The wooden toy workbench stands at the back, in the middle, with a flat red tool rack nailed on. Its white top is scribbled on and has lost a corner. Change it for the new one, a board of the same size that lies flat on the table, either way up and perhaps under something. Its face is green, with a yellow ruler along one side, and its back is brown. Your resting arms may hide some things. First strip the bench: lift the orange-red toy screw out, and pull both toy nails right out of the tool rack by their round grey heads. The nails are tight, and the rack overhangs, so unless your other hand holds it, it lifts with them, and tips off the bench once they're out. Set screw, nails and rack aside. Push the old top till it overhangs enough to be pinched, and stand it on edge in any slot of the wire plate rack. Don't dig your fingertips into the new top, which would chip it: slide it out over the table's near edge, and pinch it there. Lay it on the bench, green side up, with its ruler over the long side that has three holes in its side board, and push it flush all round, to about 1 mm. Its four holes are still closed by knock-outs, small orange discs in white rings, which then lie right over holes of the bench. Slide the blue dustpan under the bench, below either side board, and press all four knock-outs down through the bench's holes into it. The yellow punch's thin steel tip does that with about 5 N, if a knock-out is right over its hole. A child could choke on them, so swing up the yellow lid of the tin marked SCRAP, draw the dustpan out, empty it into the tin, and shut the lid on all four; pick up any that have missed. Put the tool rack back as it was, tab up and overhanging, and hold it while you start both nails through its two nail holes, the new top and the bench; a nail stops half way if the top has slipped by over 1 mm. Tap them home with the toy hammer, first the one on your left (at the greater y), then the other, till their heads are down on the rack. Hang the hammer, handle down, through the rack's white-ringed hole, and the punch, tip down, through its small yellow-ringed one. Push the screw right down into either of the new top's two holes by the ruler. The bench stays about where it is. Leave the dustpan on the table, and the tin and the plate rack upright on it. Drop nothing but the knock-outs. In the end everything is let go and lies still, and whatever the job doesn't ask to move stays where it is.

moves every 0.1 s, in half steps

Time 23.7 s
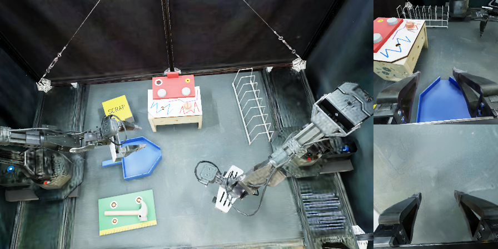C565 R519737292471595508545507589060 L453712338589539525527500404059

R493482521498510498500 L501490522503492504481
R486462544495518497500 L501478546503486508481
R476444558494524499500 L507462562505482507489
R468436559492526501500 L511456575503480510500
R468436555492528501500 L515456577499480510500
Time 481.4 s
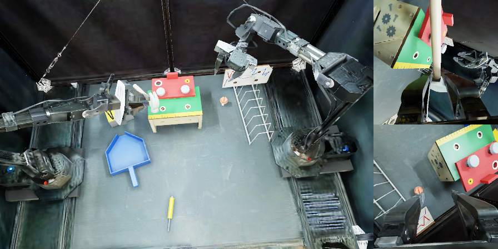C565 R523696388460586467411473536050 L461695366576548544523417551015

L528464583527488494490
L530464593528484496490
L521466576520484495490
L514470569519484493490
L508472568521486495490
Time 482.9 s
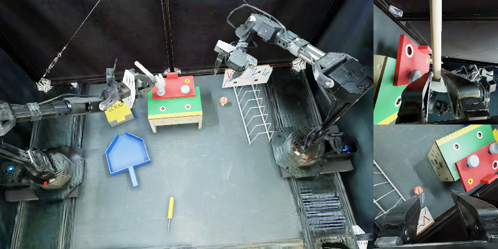C565 R523696388460586467411473536050 L464695387568534565523406525015

L494494513508498501490
L496490513506498499490
L498492512
L498490512
L498488512
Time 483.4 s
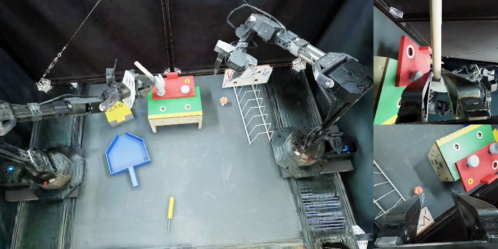C565 R523696388460586467411473536050 L464696387568534565523406524015

L498488512
L498488512
L497492510
L497496507
L499496506
L499496504
L501496504
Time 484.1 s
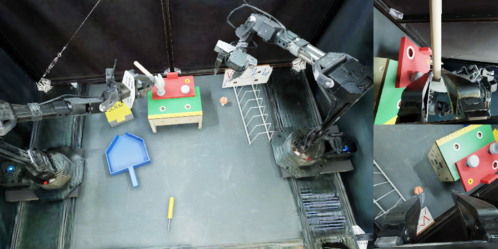C565 R523696388460586467411473536050 L463696387568533566523406524015

L501494504
L501494504
L501494504
L501494504
L501494504
L501512504
L500532502
L500546502502500502490
L500548500
L500536498
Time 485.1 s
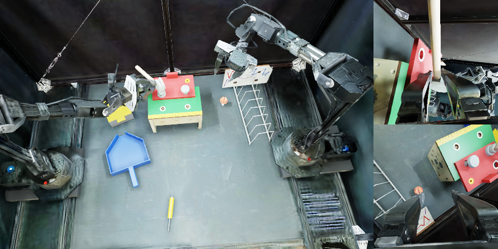C565 R523696388460586467411473536050 L463702387568531567521405523015

L500520498
L500486500
L500456500
L500460502
L503466504
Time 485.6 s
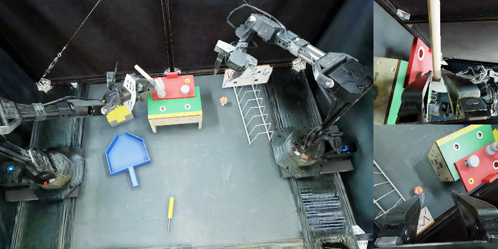C565 R523696388460586467411473536050 L463701387567535565525406524015

L505486505503500495490
L505496505503500495490
L505508503
L501510504
L501512504
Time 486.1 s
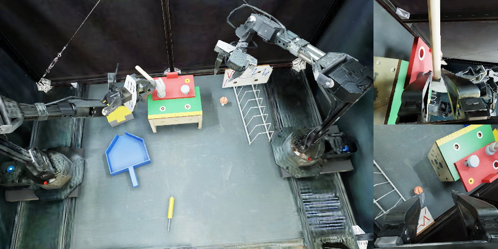C565 R523696388460586467411473536050 L463702387568534566524406524015

L500512502
L498516502
L496522503
L496528501499500506490
L496530501499500506490
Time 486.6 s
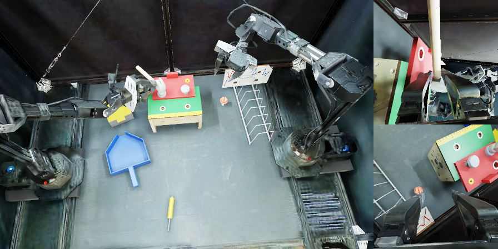C565 R523696388460586467411473536050 L464702387568531567521405522015

L496530499497500507490
L496526499497500507490
L496526499497502507490
L495526497497502507490
L496528499497500507490
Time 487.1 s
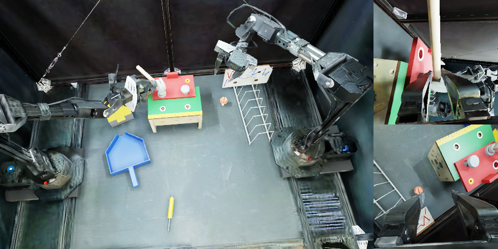C565 R523696388460586467411473536050 L464702387568530566521405521015

L494526501497500507490
L494526499497500507490
L494526499497500508490
L494526499497500508490
L496526499497500507490
L498490500497502507490
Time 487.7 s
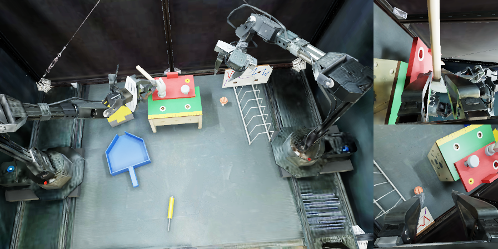C565 R523696388460586467411473536050 L464702387568531567521405522015

L500456502499502504490
L525438506497508508490
L550422513499514506490
L567424515495520507490
L571436518493524509490
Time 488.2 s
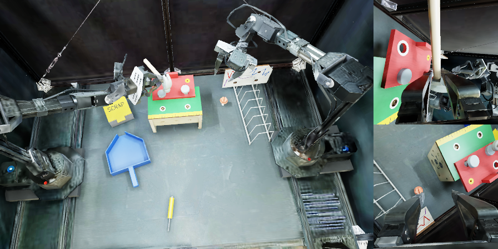C565 R523696388460586467411473536050 L470695387571539559532408523015

L572456520492528511490
L569466518492528513490
L545470518497518508490
L541474516501520506490
L541478516499522504490
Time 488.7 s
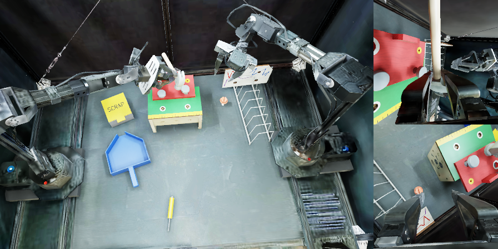C565 R523696388460586467411473536050 L484692388576551539547414520015

L541478518496520503490
L528476514498512500490
L524476513498514500490
L524480513498518500490
L520480515498518500490
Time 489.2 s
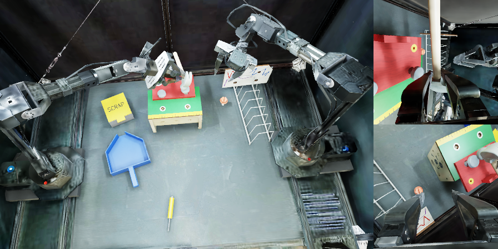C565 R523696388460586467411473536050 L490693389578556526554417516015

L518478514496516501490
L512474512500510498490
L508478511
L504484512503500495490
L504486512503500495490
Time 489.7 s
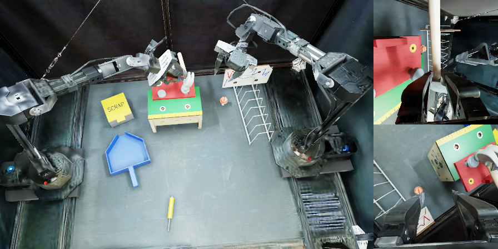C565 R523696388460586467411473536050 L492695389579558519557419515015

L502482512503498495490
L502480512503498495490
L500476512503498495490
L499476510503498495490
L499476510503498495490
L499476510503498495490
L499476510503498495490
L499476510503498495490
L499476510503498495490
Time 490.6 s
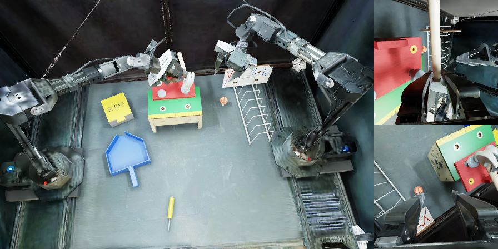C565 R523696388460586467411473536050 L492695389579558520556419515015

L501480506
L503482504
L503482504
L503482504
L500488500
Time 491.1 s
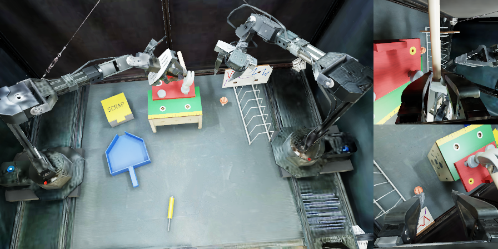C565 R523696388460586467411473536050 L492694390579558520556418515015

L502494498
L502494498
L500496498
L497498496
L497498496
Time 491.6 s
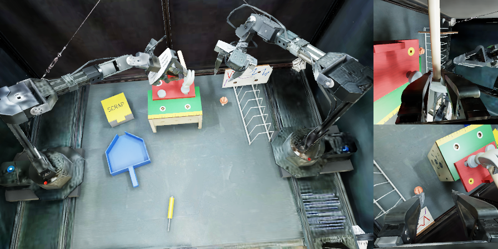C565 R523696388460586467411473536050 L492694390580557521555418514015

L497498496
L497498496
L497498496
L499498494
L494502499
L490504503
L490524503
L490542501500502502490
L494556499
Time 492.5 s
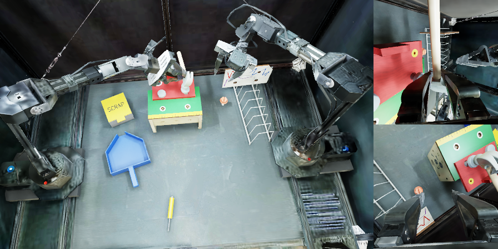C565 R523696388460586467411473536050 L491697391580556521555417512015

L496566499
L496552501
L496536499
L498490498
L498458498496498501490
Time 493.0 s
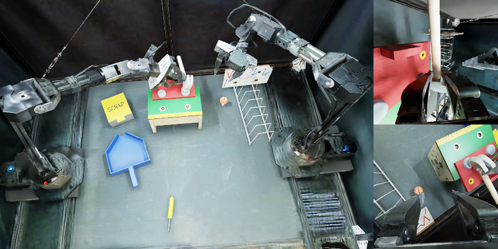C565 R523696388460586467411473536050 L491702391580557520555418515015

L500460500
L502462502
L500490502504502499490
L500506500
L500512500504502499490
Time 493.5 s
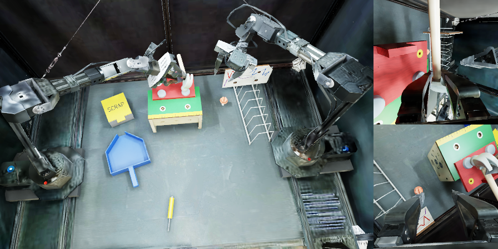C565 R523696388460586467411473536050 L491699391580557520555418513015

L498516500
L496522499
L496528499499502504490
L496532499
L496532499
